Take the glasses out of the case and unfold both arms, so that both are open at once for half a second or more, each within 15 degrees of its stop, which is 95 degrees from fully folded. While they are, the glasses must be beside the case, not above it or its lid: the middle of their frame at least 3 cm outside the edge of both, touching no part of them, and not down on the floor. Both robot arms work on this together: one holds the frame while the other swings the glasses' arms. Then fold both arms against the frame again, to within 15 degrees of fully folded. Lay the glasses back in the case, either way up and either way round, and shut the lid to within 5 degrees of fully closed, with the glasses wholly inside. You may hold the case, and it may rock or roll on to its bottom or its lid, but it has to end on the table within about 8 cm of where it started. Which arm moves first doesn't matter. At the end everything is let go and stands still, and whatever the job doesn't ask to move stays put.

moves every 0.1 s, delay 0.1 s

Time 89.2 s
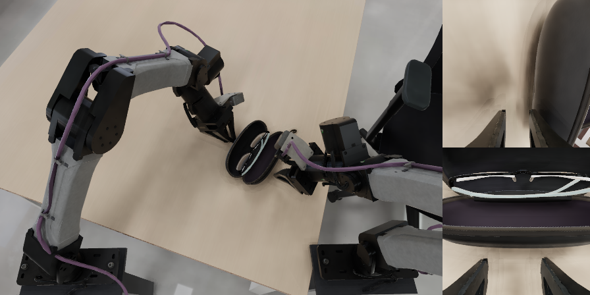C564 R534675322443575532551502586041 L505676342554576464565435461017

R490481513 L512484493
R490483511 L515480493
R489483510 L516476493
R488483512 L518474493
R488484511 L518472494
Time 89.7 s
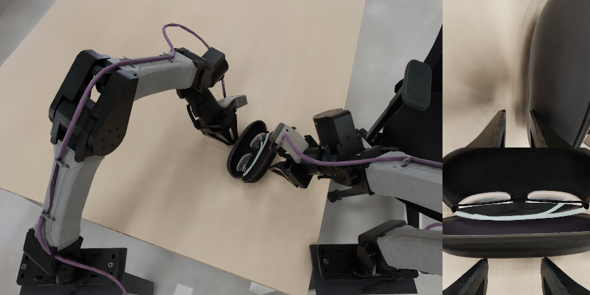C564 R531671325443575533552501586041 L508676339553576463567436462017

R490487511 L518472495
R491490509 L518473495
R492493509 L518475495503500499500
R491494508 L518476494503500499500
R491495508 L518477494503500498500
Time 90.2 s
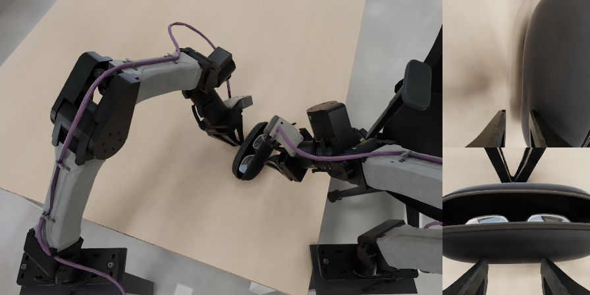C564 R527668328442574534552501586041 L511674338553577463567436463017

R494495507 L515478496503500498500
R496496506 L513479498503500498500
R498497504 L512479499503501498500
R498497504 L511480499504501497500
R498497504 L511480499504501497500
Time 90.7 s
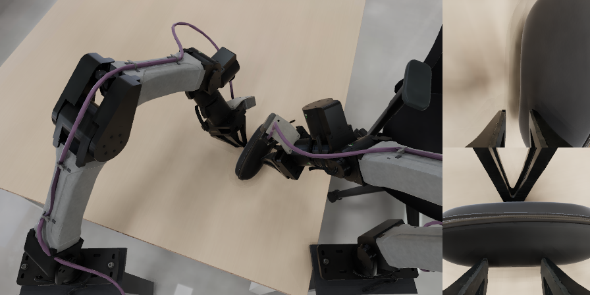C564 R526667328442574534552501585041 L512673337552577463568436463017

R498497504 L510481499503501498500
R499497504 L509482499503501498500
R499498504 L509483499502501497500
R499498503 L509486498501501496500
R498498503 L508491497500501496500
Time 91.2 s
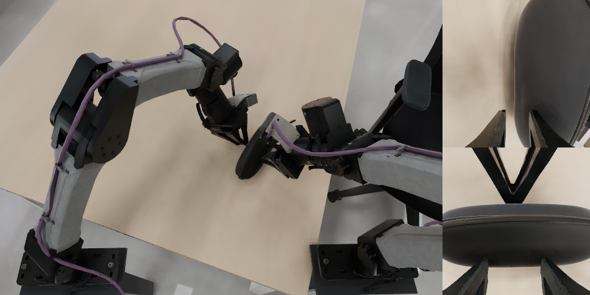C564 R526667329443575534552501585041 L512669338551579466569439461017

R498498502 L506496496499501497500
R498498502 L505500496
R498497502 L505501496
R498498502 L504501497
R498498502 L504501497
R498497502 L504501497
R498498502 L504501497
R498498502 L504501497
R498498502 L504501497
R498497502 L504501497
R498498502 L504501497
R498498502 L504501497
R494496505 L499502500
R491495507 L494503503
R492491506 L490504506
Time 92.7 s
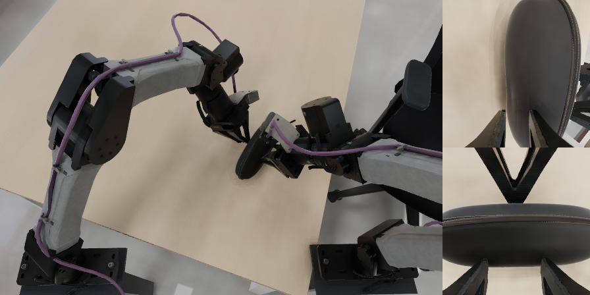C564 R526667329444576533553501585041 L513668338552578466568438461017

R494488505 L486506508
R499483501502499502500 L482508510
R502479499502499503500 L477512513
R511474493502499503540 L468514519500499503500
R521476485500499502540 L459516524501498507500
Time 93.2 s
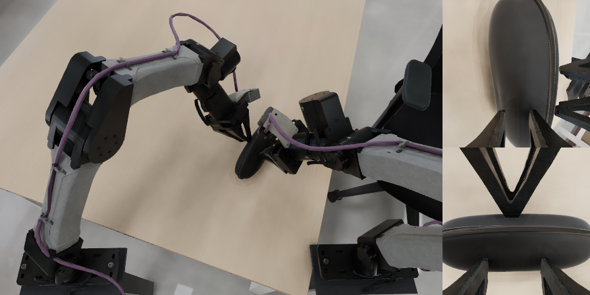C564 R525662331443574536553500585060 L514665337558572462559431459017

R529479477498499500530 L449509530501496509540
R533483472497497499510 L445502532501496510540
R530487470495496499505 L448492527500497511540
R525492471495496499500 L453488520500498512533
R518495473494495499500 L457489513498498512524
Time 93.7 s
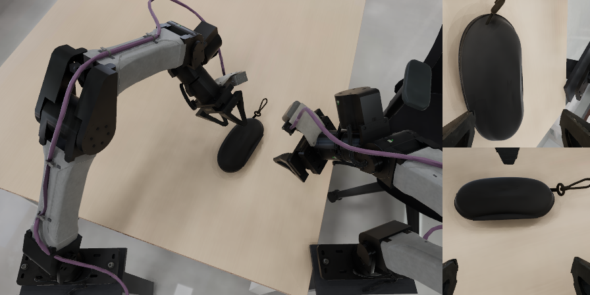C564 R537653326444573540555498583089 L506657346561571465558430458082

R514496476495495500500 L459494508497498513507
R509497481496496500500 L460501507497498513500
R508496482497496501500 L462502509498497512500
R507495484497496501500 L463504509498497512500
R508494486498497501500 L464504510499497512500
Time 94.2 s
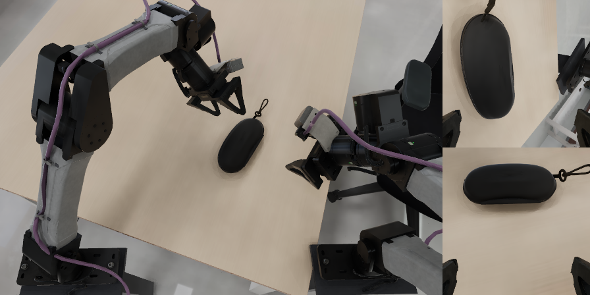C564 R541651322444574537554499584089 L504651347560571463558430459089

R506494486498497501500 L465504511499497512500
R505496485498497502500 L466506511499497512500
R505496486498497502500 L466507511499497512500
R505496487498497502500 L465509511499497512500
R504495488498497502500 L465512510498496512500
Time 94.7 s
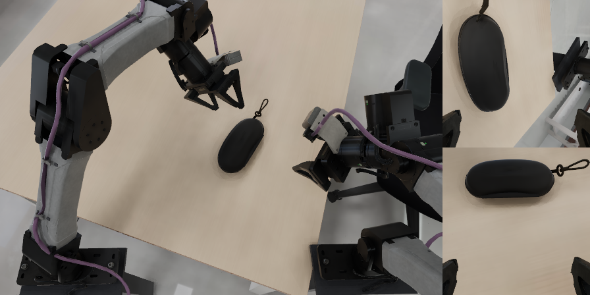C564 R544650321444575536554499584089 L503646347560571464557430458089

R502496489499497502500 L466515510498496512500
R500497489499497502500 L467517510498496512500
R499498490499497502500 L469517510499497512500
R499499491498498502500 L469517510499497512500
R499499491498498502500 L470517511499497511500
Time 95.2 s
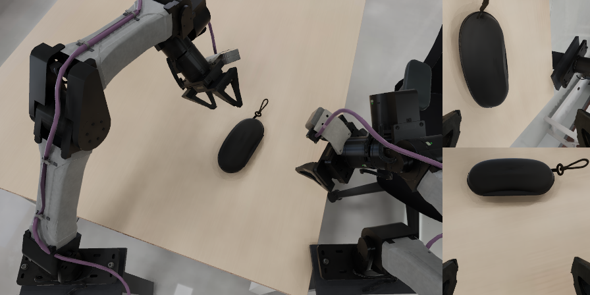C564 R545649320444575536553499585089 L502645347560571463558430459089

R499499492498498502500 L472517510500497511500
R500499493 L480517507501499510500
R500499495 L488515502501500509500
R500500497 L494513500500501507500
L496510500500501504500
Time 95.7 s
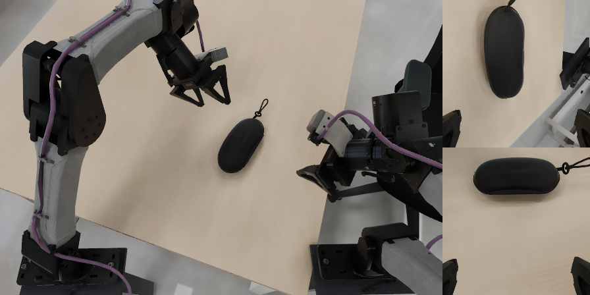C564 R544649318442574534551501586089 L494648350555575465565434461089

L498506500
hold
L501499499
L502498500
L501498500
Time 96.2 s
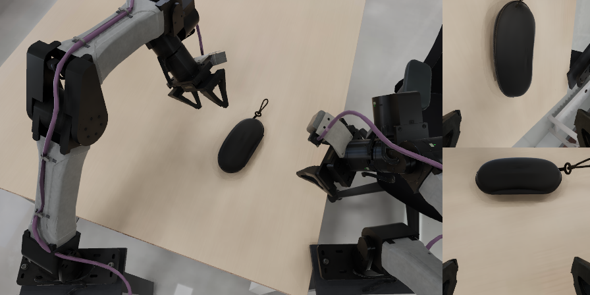C564 R544649318442574533551502586089 L494649350553577464566436461089

L501498500
L501498500
L501498500
hold
L501498500
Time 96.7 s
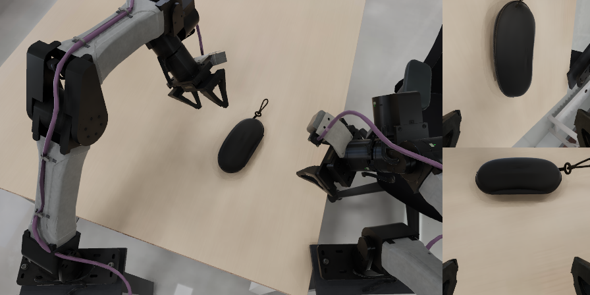C564 R544649318442574533551502586089 L494649350553577464566436461089

L501498500
hold
hold
hold
hold
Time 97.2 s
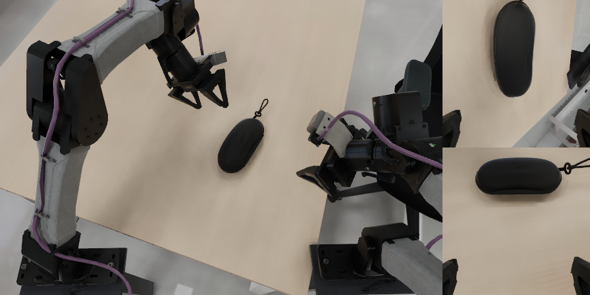C564 R544649318442574533551502586089 L494649350553577464566436461089

done
